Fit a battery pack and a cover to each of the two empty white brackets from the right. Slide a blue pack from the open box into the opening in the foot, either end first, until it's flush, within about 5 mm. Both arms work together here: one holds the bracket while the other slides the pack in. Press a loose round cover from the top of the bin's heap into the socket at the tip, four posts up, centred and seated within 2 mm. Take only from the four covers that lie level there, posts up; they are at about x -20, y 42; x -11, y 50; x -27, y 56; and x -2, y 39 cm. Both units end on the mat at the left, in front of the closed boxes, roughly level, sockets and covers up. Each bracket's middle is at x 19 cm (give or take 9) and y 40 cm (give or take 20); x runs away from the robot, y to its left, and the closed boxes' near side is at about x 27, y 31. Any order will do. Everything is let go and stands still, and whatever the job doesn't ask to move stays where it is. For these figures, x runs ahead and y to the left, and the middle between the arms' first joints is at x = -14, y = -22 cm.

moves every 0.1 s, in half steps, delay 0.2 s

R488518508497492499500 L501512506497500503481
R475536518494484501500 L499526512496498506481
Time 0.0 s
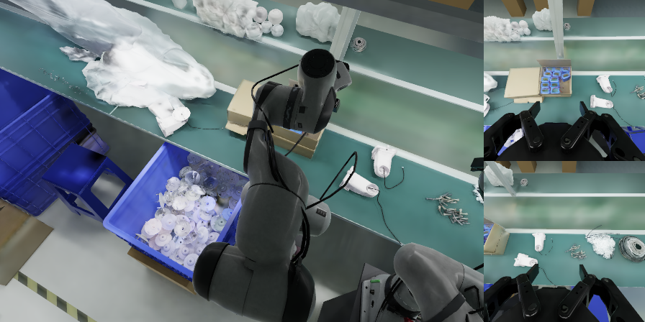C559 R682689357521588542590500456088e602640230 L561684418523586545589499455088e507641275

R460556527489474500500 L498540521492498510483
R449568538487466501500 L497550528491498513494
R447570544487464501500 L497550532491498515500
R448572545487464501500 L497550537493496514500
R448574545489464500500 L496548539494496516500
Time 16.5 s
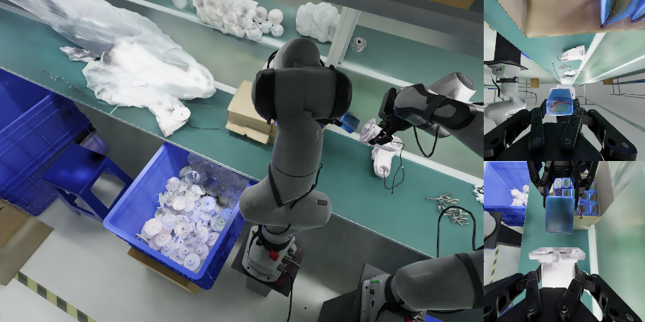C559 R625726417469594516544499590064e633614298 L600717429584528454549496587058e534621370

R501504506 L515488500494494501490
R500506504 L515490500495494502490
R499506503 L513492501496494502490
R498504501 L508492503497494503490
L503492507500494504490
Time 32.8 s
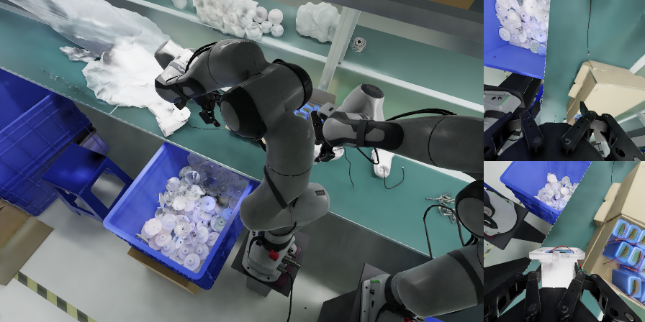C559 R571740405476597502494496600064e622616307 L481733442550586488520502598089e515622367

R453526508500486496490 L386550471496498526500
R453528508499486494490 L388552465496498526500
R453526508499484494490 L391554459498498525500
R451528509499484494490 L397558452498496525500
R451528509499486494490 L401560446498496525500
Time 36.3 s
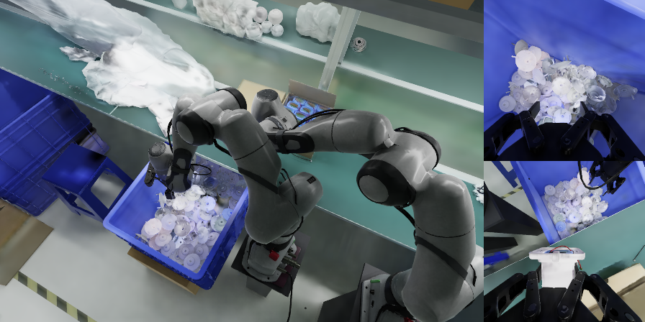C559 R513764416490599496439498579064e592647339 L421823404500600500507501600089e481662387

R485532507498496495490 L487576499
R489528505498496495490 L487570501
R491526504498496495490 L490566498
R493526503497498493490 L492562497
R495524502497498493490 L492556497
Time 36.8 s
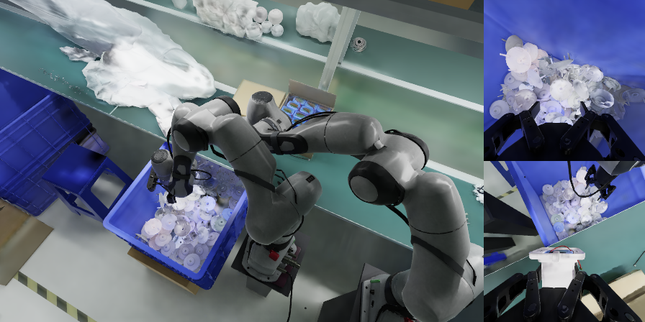C559 R510769418490599496438497579064e590652341 L421834403500600499507501600089e477671388

R496522500498498495490 L492552497
R496522500498498495490 L494550496
R498522501498498495490 L494548496
R498520501498498495490 L495546494
R500518500498498495490 L495542494
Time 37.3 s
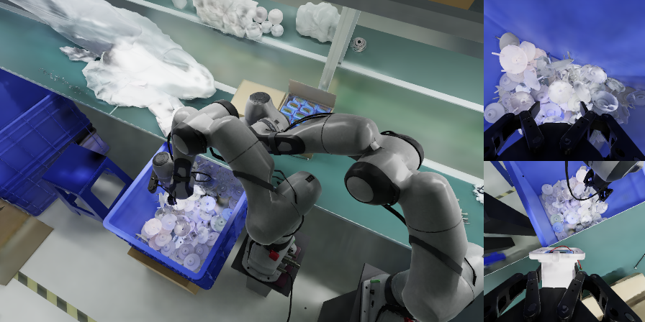C559 R508770419490599495438498578064e589655342 L420839404500600499507501600089e475676388

R501516497498498495490 L495536494
R503516497497498493490 L496532495
R503514497497498493490 L496528495
R501512497 L498526495
R500510500 L498524495
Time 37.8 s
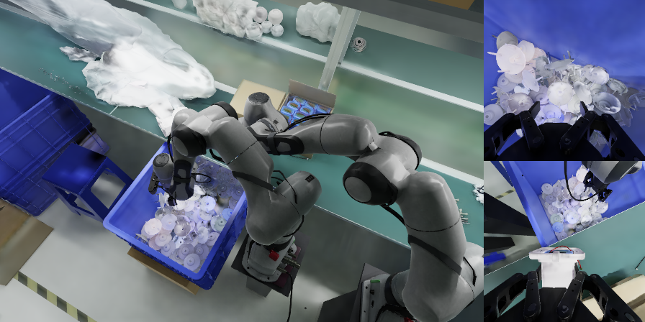C559 R508772419491599495437499578064e588656342 L420842404499600499507501600089e475678388

R503506501 L498518495
L497510499
R503498501
R503496501 L502498504
L503496503
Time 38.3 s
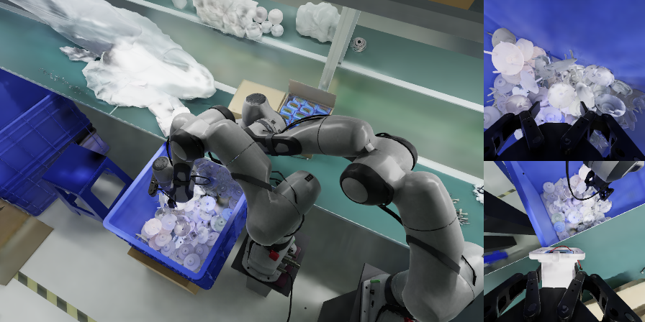C559 R508773419493600494437501578064e587658343 L419845402500600500507500600089e473681387

L504496500
L504496498
L504496498
L504496498
L504496498
L504496498
L504496498
L504496498
L504496498
L504496498
L503496497
L503496497
L502496495
L503496497
L501496497
hold
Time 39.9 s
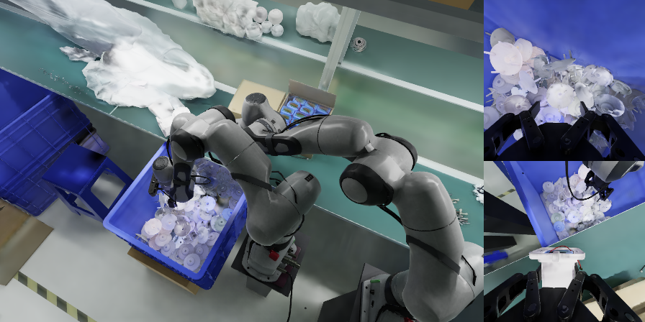C559 R508773419493600494437500578064e587658343 L420845403500600500507500600089e473682388

hold
hold
hold
hold
hold
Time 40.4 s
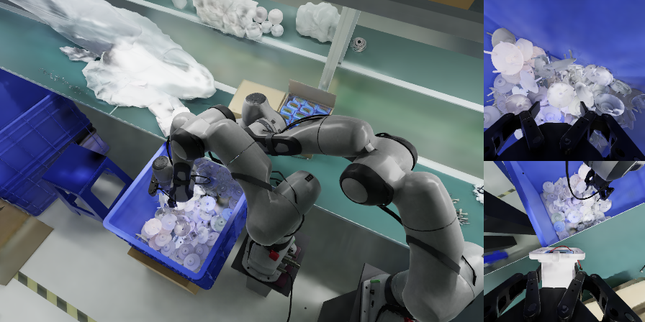C559 R508773419493600494437501578064e587658343 L420845403501600500507500600089e473681388

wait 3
R497508499
R495516498
R494524496
R490524498
R489528500
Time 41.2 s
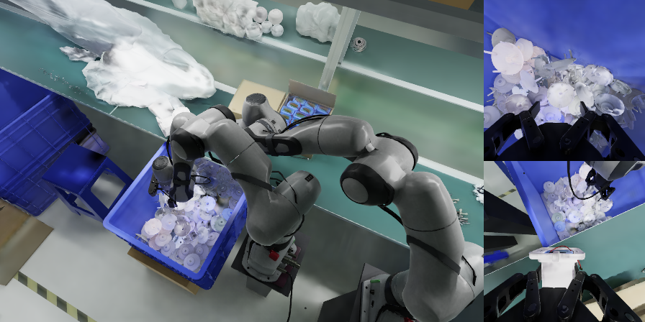C559 R508773418494600493437501578064e587658343 L420845403501600500507500600089e473681388

R486530504
R486534508
R485536511504502505490
R485534511504502505490
R486532513
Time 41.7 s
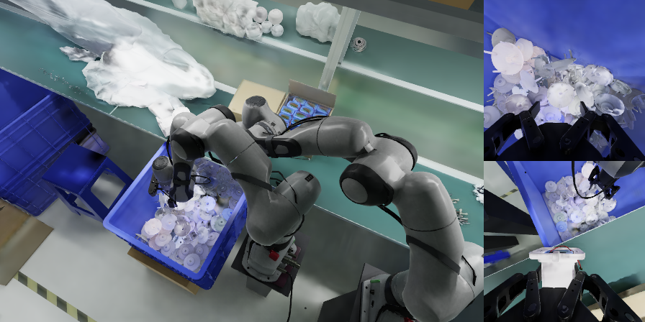C559 R509776417495600493437502578064e587658343 L420845403501600500507500600089e473681388

R488530512
R486524513
R486520513
R486516513503500503516
R486514513503500503517
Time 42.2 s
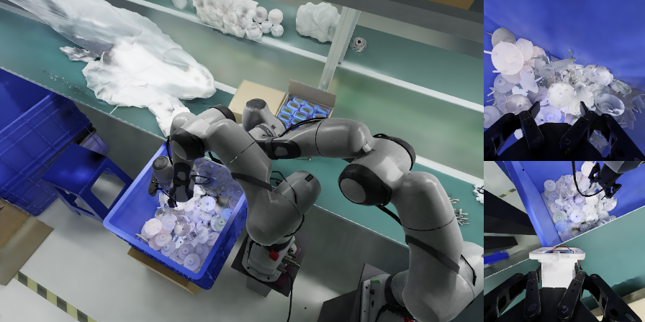C559 R509779416494600493437502578064e587659343 L420845403501600500507500600089e473681388

R486514513503500503516
R487514510503500503510
R490516507
R494516505
R496514502
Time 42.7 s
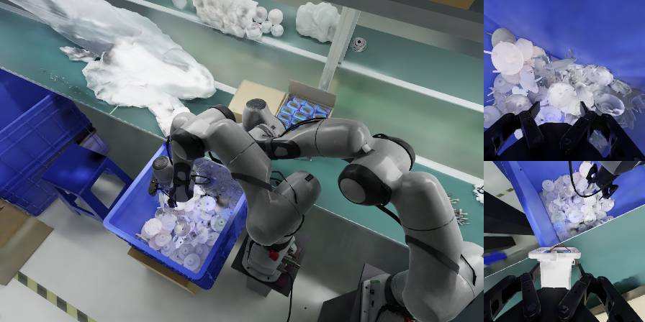C559 R508779418493600494437500578080e586660343 L420845403501600500507500600089e473681388

R499508503
R498502501
hold
R498496501
R498496501
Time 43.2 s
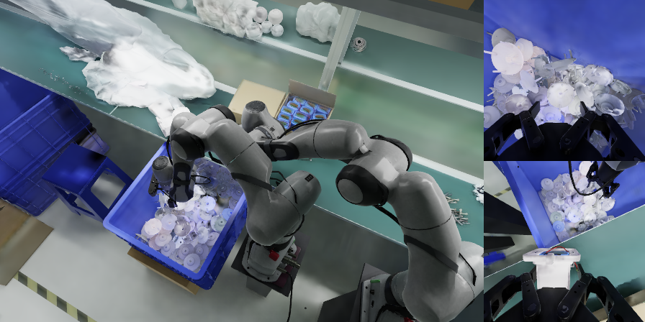C559 R507781418493600495437500578080e586661344 L420845403501600500507500600089e473681388

R501470502
R502444504
R511418500
R525398493
R537386485
R539410480
R562426467492512501509
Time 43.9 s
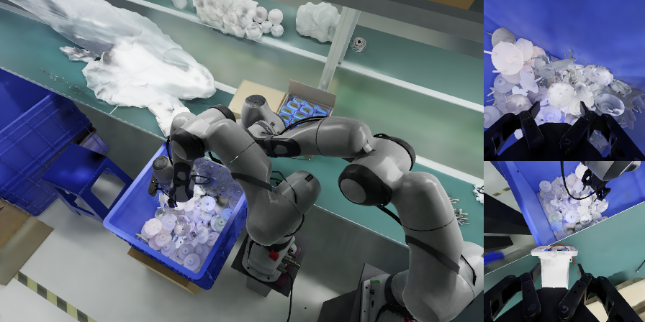C559 R506770421492600497438497578080e588657343 L420845403501600500507500600089e473681388

R580442455490524507509
R582456449488526508507
R593460443490530511500 L498508501497504499500
R599464437491532513500 L498512501495510498500
R601468432491534515500 L496518502494514496500
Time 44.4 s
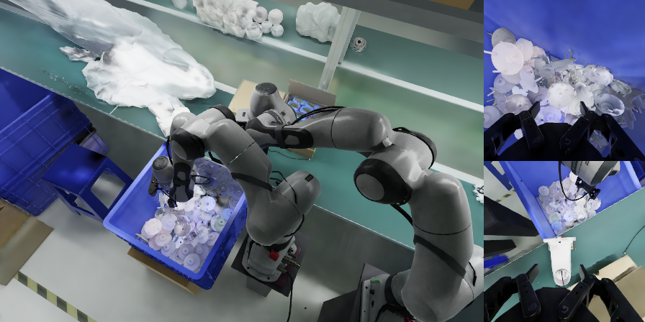C559 R513760421489599497445497584089e593648340 L420845403501600500507500600089e473681388

R606468430491536515500 L496522502491518495500
R612466427491536515500 L495526502491520495500
R608468429491534515500 L493528503491522495500
R610468428493536514500 L494530501492516497500
R613468429493538514500 L494532501496512500500
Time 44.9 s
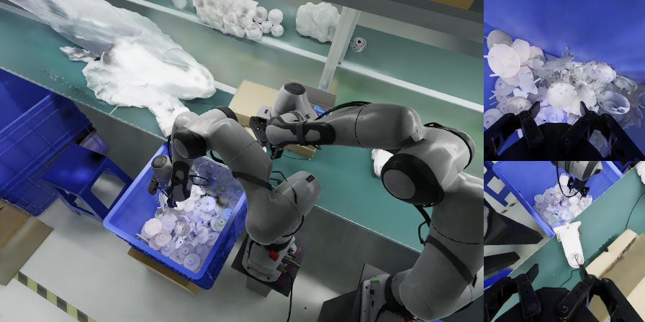C559 R530755417479598497467496594089e604635333 L420847403504600496516504599089e475684390

R601472432495536513500 L495528498497506499500
R603474436495536513500 L497528497
R605476437496538515500 L495528498
R596480441495534513500 L496526500
R602482445495534513500 L496526500
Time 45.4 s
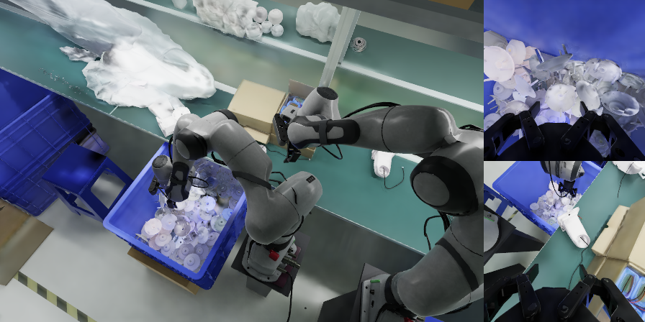C559 R545751412471596500490496599089e613626325 L420851403504600494519505598089e475688391

R607484449495534513500 L497526499
R598486454497530512500 L497522499
R597490456499532512500 L497520499
R591492459500532509500 L497522499
R583494460501530506500 L499524498
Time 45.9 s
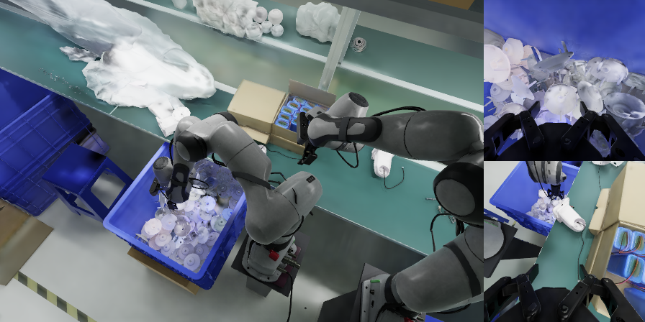C559 R559749410464593504510500599089e619621318 L420854402504600493519506598089e475691391

R566496461502522504500 L499524498
R559496465501520502500 L500524500
R552498465501518502500 L502526499
R550498469500518500500 L502526499
R548498470500518500500 L502526499
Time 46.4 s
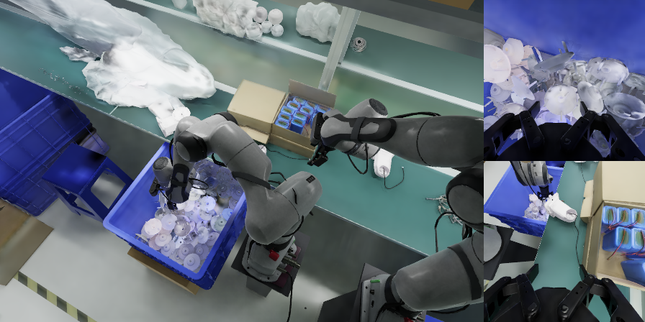C559 R570748409462592510526500597089e622618313 L420854402504600493519506598089e475691391

R543498469500518500500 L502526499
R541498470500516500500 L502526499
R541498470500516500500 L502528499
R541498470498516501500 L502528499
R535500471498512501500 L502528499
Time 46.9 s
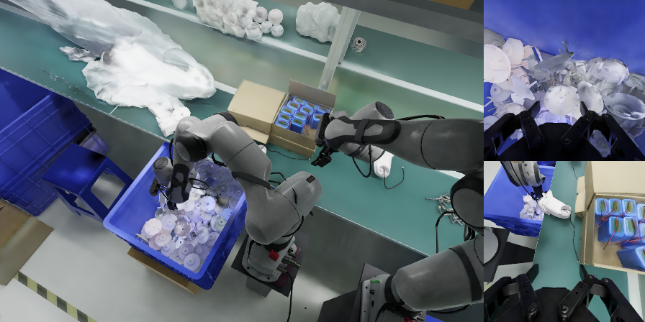C559 R574748408464592514534500594089e622617310 L420854402504600493519506598089e475691391

R531500471500508500500 L502528499
R524500471500506500500 L502528499
R522500470 L502528499
R522498470 L502528499
R520498471 L503528501
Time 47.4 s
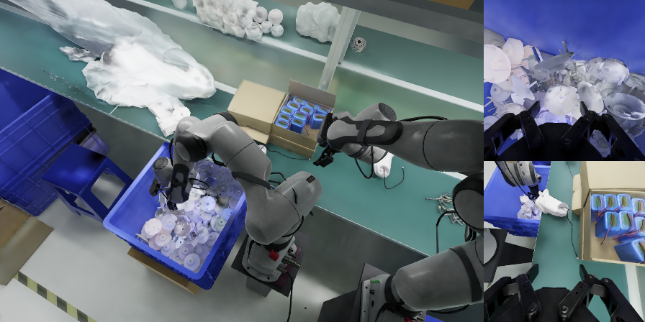C559 R576748408464592515537500593089e623617309 L420854402504600493519506598089e475691391

R519498474 L503528501
R515498480 L503528501
R508500488 L503528501
R503500497 L503528501
L503528501
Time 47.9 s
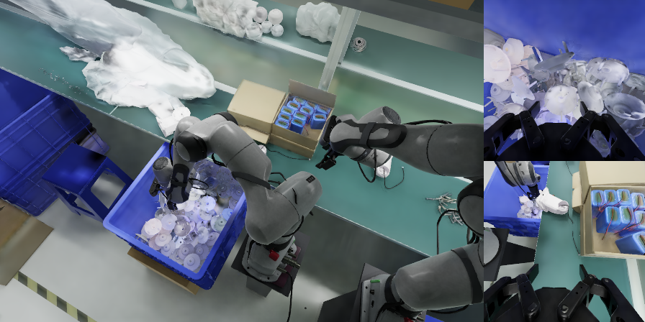C559 R579748405465592515540500592089e623616306 L420854402504600493519506598089e475691391

R497504503 L503528501
R495504504 L503528501
R495504504 L503528501
R495504504 L503528501
R497504503 L503528501
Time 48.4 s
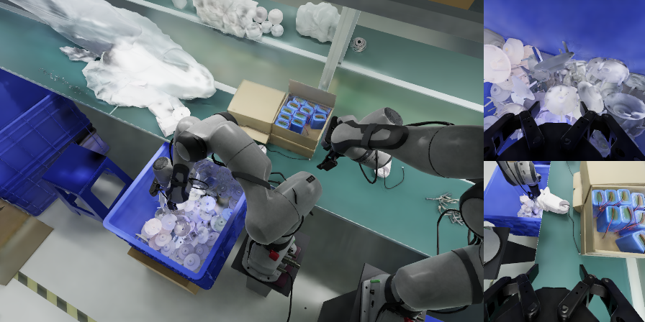C559 R579748404465592516539500592089e624615305 L420854402504600493519506598089e475691391

R498504505 L503528501
R498504505 L503528501
R498504505 L503528501
R498502505 L503528501
R498502505 L503528501
R498500505 L503528501
L503528501
L503528501
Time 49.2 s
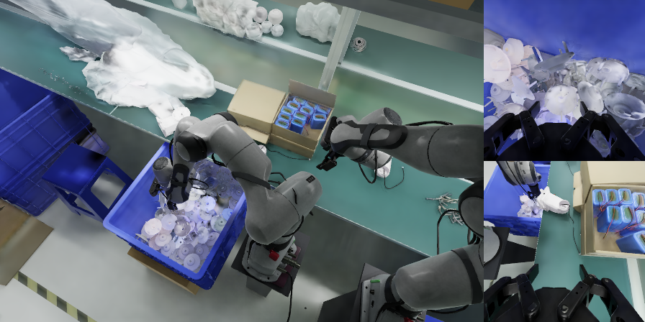C559 R579748405465592515539500592089e623616306 L420854402504600493519506598089e475691391

L503528501
L503528501
L503528501
R529500500500516500500 L501502502
R558502502500532500500 L499476503
R587506502500546500500 L502476504501548497500
R602508498498554501500 L502476504504592494500
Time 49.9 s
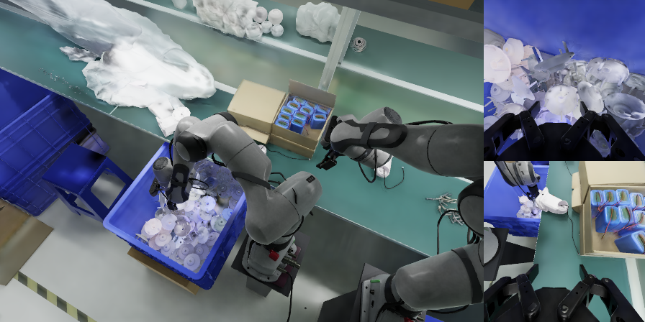C559 R581748406465592518544499590089e624616306 L420854402504600494519506598089e474691390

R607506493498556501500 L504480500505626491500
R605502494498558501500 L505482498508640490500
R575496490500542500500 L505484496507604492500
R573496491500542500500 L505484498509604491500
R576498494500544500500 L507484501509616491500
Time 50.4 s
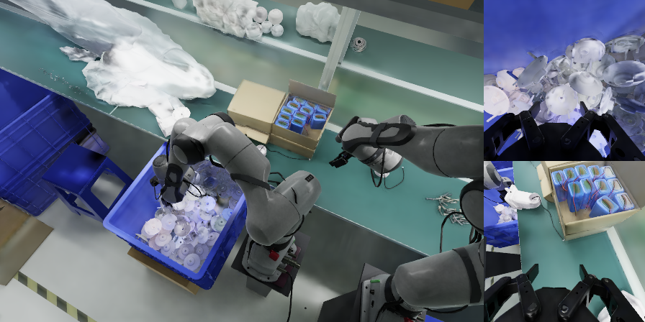C559 R598751409471592527568500574089e625616307 L419853402504600491571503571089e472689388

R562496492500538500500 L510484507508596494500
R572500494498540501500 L510484507510604493500
R578504498498546501500 L509484505509618491500
R565502497498536501500 L511484506510594493500
R570506499500540500500 L509490505509558496500
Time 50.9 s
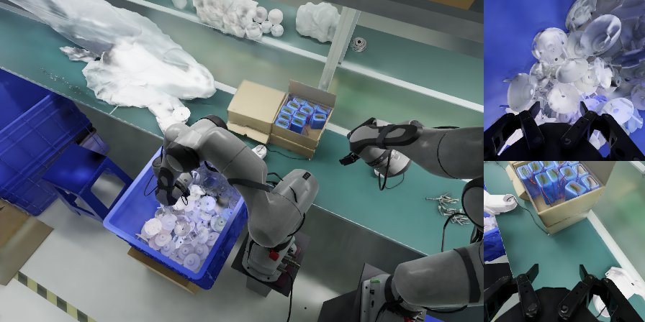C559 R610752411478592533583500556089e627616307 L419853402504600491599497513089e468688382

R576512503500544500500 L508494503508530499500
R587516507500552500500 L511502504506516499500
R594520508497556499500 L511510506504510500500
R596522509497558499500 L510516507504508500500
R597522511497556499500 L507522506504506500500
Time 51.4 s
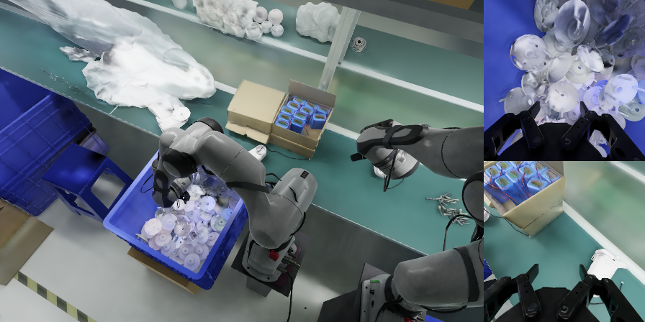C559 R626754413489592538596500528089e628616309 L419853402504600492598494483089e465688379

R595522510498556501500 L505524506505506502500
R591522511500556500500 L500524509505506502500
R581522514500554500500 L498520510505506502500
R567520516500548500500 L497514512505506502500
R551518516500540500500 L495510513505506502500
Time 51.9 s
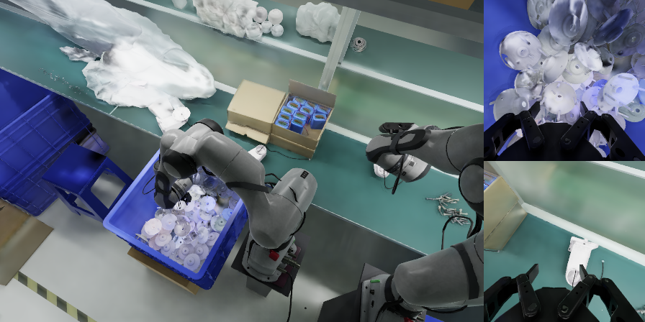C559 R644757415502592539600500496089e630618314 L421856401505599491598493482089e465690379

R535522515500528500500 L495508513505506502500
R523526512500520500500 L495506513505506502500
R516528510500514500500 L496506511505504502500
R514526507500512500500 L498506510505504502500
R511522506500512500500 L498504505
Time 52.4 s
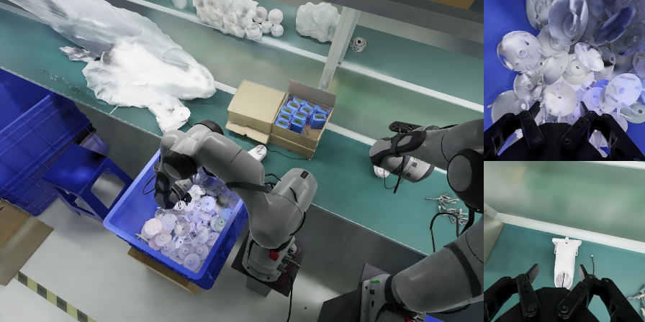C559 R654761417510592538597500475089e629620319 L420857401505600492598494481089e465691379

R510520507500510500500
R507518506501510502500
R507518506503510501500
R507514506503508501500
R503510503501506502500
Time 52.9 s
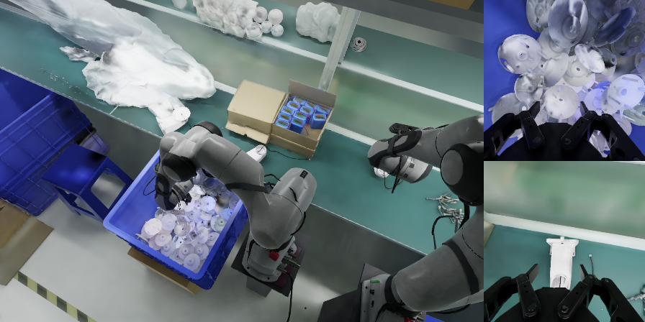C559 R656765417512592537596499471089e629622324 L420858402504600494598495480089e464692378

R499504503
R497500503
R495498504
R495498502
R496500500
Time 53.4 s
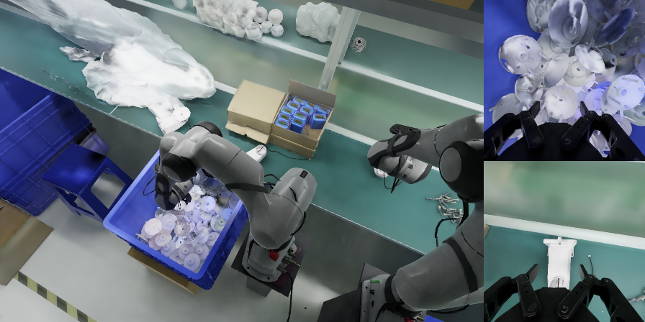C559 R657766418513592537595499470089e629624325 L420858402504600494598495480089e464692378

hold
hold
hold
hold
hold
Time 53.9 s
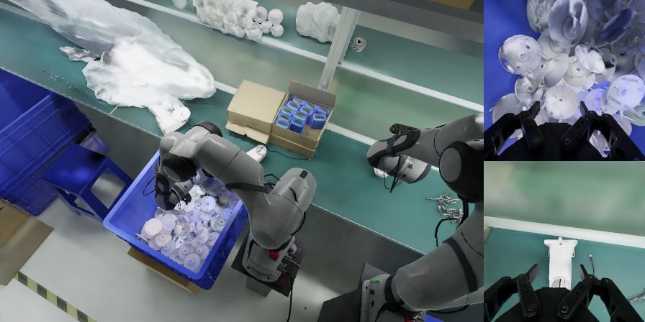C559 R657766418512592537595500468088e629624325 L420858402504600494598495480089e464692378

L501500497500500500460
L502500499500500500460
L502500499500500500460
L501500497500500500460
L501500497500500500460
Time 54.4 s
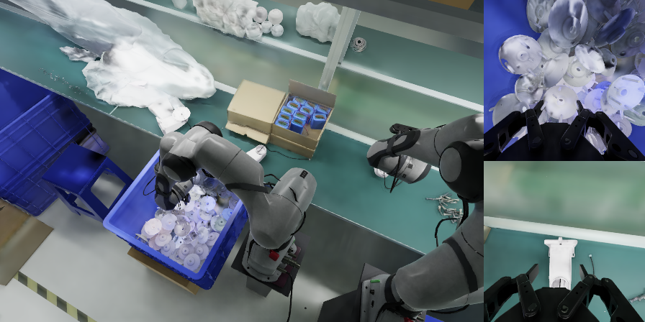C559 R657766418512592537595500468089e629624325 L420858402504600494598495480074e464692378

L501500497500500500460
L501500497500500500460
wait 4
L501474497
L501448497
L502402499498492501490
L500360500498486501490
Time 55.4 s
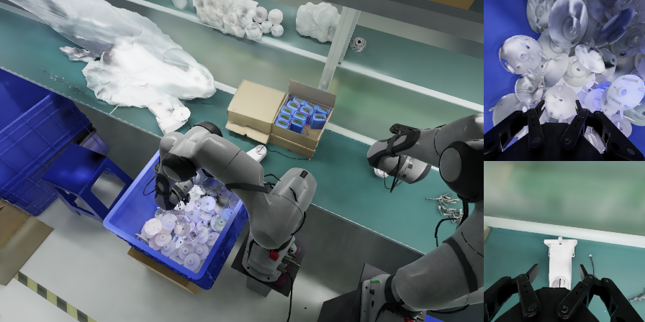C559 R657766418512592537595500468089e629624325 L420857402503600494598495480071e465689377

L502330499498470501490
L509316496498458501490
L520360491497464499490
L529362491497464497490
L531360495497460497490
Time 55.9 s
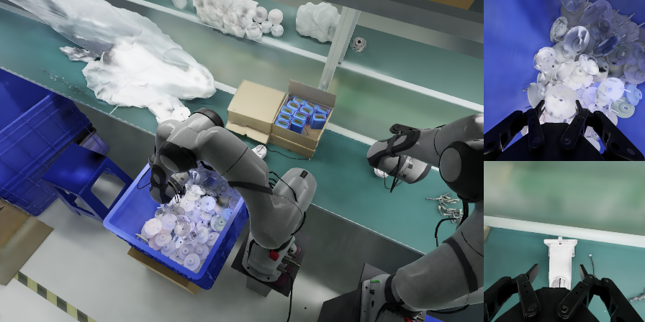C559 R657766418512592537595500468089e629624325 L416836404501600496600499491071e467674376

L528346498497452497490
L525330502499448498490
L525320502499446498490
L528318503499446498490
L529318502499446498490
